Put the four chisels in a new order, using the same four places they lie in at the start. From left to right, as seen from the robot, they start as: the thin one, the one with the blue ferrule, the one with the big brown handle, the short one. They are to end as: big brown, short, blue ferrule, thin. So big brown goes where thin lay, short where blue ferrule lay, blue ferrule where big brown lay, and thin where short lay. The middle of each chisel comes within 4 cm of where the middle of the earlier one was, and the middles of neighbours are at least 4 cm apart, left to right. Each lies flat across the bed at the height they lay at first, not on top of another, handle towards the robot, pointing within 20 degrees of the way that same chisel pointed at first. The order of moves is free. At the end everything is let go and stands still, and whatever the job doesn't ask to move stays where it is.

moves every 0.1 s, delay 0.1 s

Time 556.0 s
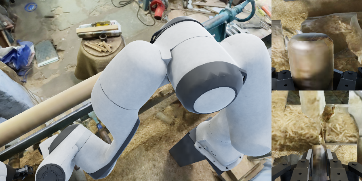C564 R429701279478593531584502554017e528575303 L390695254500600500410500456000e437565170

R504492502
R503495501
R502499501
hold
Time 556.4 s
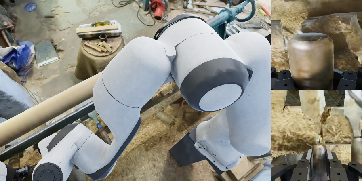C564 R431698279480593532583499555017e530573303 L390695254500600500410500456000e437565170

hold
hold
R498501499
R498501499
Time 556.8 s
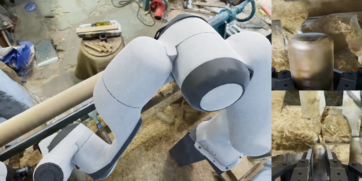C564 R431698280480593532583499555017e530573304 L390695254500600500410500456000e437565170

R498501499
R498501499
R498501499
R498501499
R498501499
R498501499
R498501499
R498501499
R498501499
R498501499
R503501503 L503500501
R508501506 L506499503
R520501515499501500490 L512499506
R533501523 L518499510
R533499523 L516499509
R539496527 L520499512
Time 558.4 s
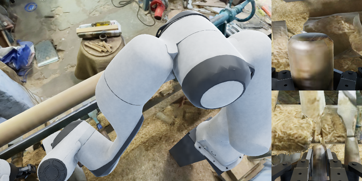C564 R434700282481593531584499555017e531572305 L393695256500600500410500457000e437564171

R542493528 L524499514e494505494
R541492526501501502490 L524499515e493506493
R544492528502501502490 L531500520
R545493530502501503490 L536500524
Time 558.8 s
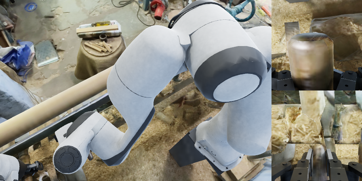C564 R445700290482594530584498554017e538567306 L401696259500600499410500457000e436564172

R543493528502501503490 L536500524
R543493529502501503490 L539502526
R543493529501501503490 L540503527
R542493528501501503490 L540504527
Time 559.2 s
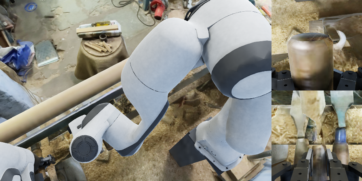C564 R455701296483594530585498553017e544562306 L412696265500600500410501457000e433563174

R545493530501501503490 L539511525e476489538
R547494532502501503490 L538517524
R543493528502501503490 L532518519
R544496528502501503490 L526528512
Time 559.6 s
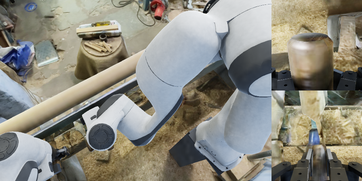C564 R466701304483594531585498552017e551558305 L424699273501600502410502457000e429560185

R542498527501501503490 L520534507498498501500
R534499521 L511529502498498501500
R526507517 L504530498497498502500
R519512513 L499528497497499503500
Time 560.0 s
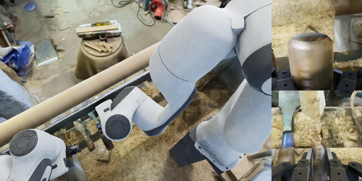C564 R475702311483593532585498552017e555557305 L431706274502600502410503456000e429555204

R513513509 L497523498498499503500e522493569
R509516506 L494517497498500503500e521496555
R505518503 L492512499498501503500
R503518502 L492507501
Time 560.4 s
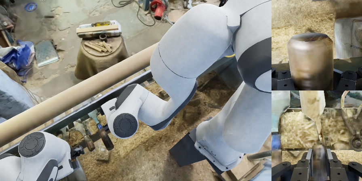C564 R478706313482593533585498552017e554557307 L432712273502600500411502454000e434553220

R500516501 L493505501
R497514501 L494504502
R496511501 L495503502
R496510501 L495502503
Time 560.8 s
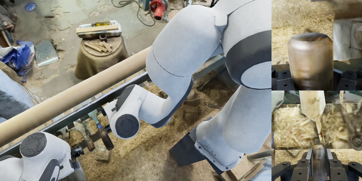C564 R478709314482593532586498552017e551559309 L431714273502600500411502454000e436553224

R497510502 L495501503
R498510502 L495500503
R498508501 L494499503
R498506500 L494499503
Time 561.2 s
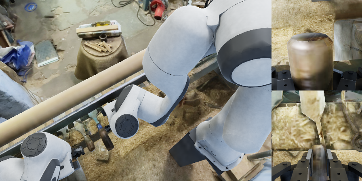C564 R478711314482593532586499552017e549560310 L432714273502600500411502454000e436553226

R498504500 L494499503
R498502500 L495499502
R499501501 L497500501
R499501501
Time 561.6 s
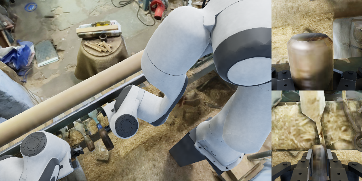C564 R478712314482593532586499552017e548561311 L430714274501600500411501455000e436553226

hold
hold
R499501498
R499500498
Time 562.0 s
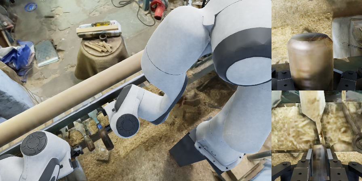C564 R478712314481593532586500552017e548561311 L430714274500600500410500456000e437553226

hold
hold
hold
hold
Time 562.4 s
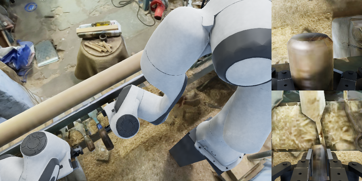C564 R477712314481593532586500552017e548561311 L430714274500600500410500456000e437553226

hold
R500500500500500500518 L500500501500499500540
R500500500500500500518 L500500501500499500540
R500500500500500500518 L501500500500499500540
R501500500500500500511 L501500500500499500537
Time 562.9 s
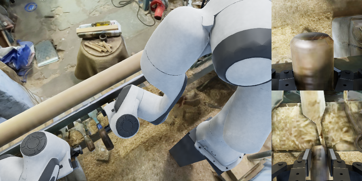C564 R477712314481593532586500552029e548561311 L430714274500600500410500456016e437553226

R502501500 L501500499500499500529
R503501500 L501500499500499500521
R503501500 L501500499500499500513
R503501500
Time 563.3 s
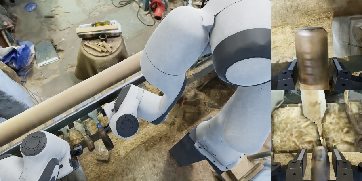C564 R477712314480593532586500552035e548561311 L430714274500600500410500455049e437553226

R503501500
R503501500
R503501500
R502501499
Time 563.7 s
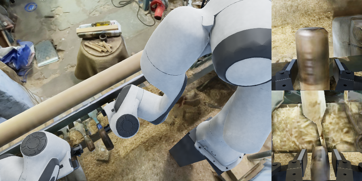C564 R477712314480593532586500552035e548561311 L430714274500600500411500455049e437553226

hold
hold
hold
R500496499 L500496499
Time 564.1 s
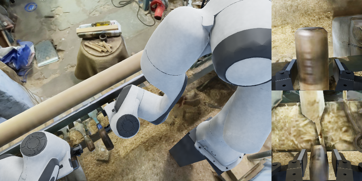C564 R477713314481593532586500552035e548561311 L430714274500600500411500455049e436553226

R501491499 L499491499
R502480497500500500508 L497480501e461509424
R503468497500500499508 L495468506
R505454495500500499528 L493452513503499498517
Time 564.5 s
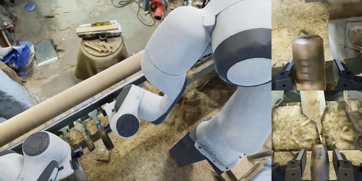C564 R477711313481593531586501551040e549560310 L430712271497600497410496457049e434554218

R507443493500499499522 L493440518505498497517
R511439493500499499524 L494435517505499496518
R515439494499498498515 L497434514505501495510
R516450497500498498507 L503446509503502494500
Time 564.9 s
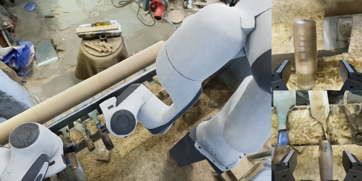C564 R476696309482594528586501550070e562554301 L424696275495600498412495453070e425561187

R516461499 L507458505502503494500
R515476501 L510474501501503494500e491528463
R514488501501499497500 L511486499500503495500e492519478
R511495501500499497500 L510494498499503495500
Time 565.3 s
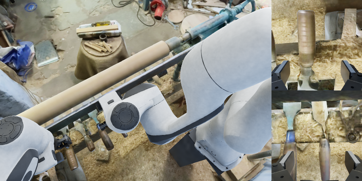C564 R478687309481594528586502551070e573551294 L423687277496600501412497453070e423569172

R509499501500500497500 L510497497499503495500
R508499501500500497500 L510498497499503495500
R507499501 L510499497499503496500
R506498501 L509499498499503496500
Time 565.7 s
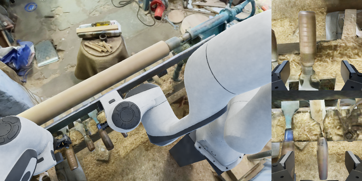C564 R479687309482595527586502551070e574551293 L424686277497600501412498453070e423571170

R504498500 L507499499499502497500
R502498500 L506500500
L504500500
L502501500
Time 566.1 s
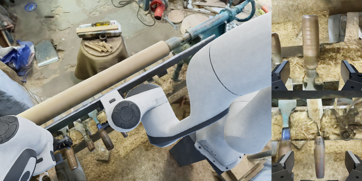C564 R480686309483595527586500552070e576551292 L426685276500600500411500455070e422572169

hold
hold
hold
hold
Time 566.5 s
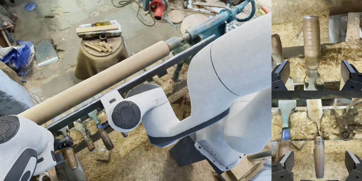C564 R480686309483595528586500552070e576551292 L426685276500600500410500455070e422572169

hold
hold
hold
hold
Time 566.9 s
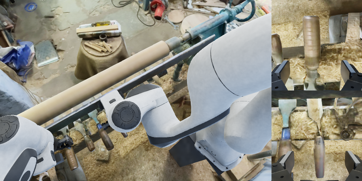C564 R480686309483595528586500552070e576551292 L426686276500600500411500455070e422572169

hold
hold
hold
hold
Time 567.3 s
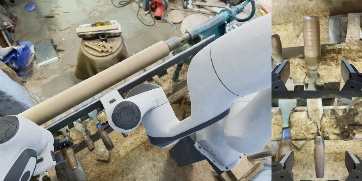C564 R480686309483595528586500552070e576551292 L426686276500600500411500455070e422572169

hold
hold
hold
hold
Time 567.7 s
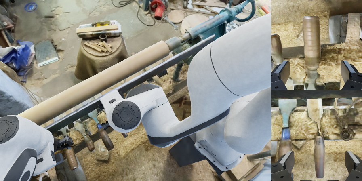C564 R480686309483595528586500552070e576551292 L426686276500600500411500455070e422572169

done
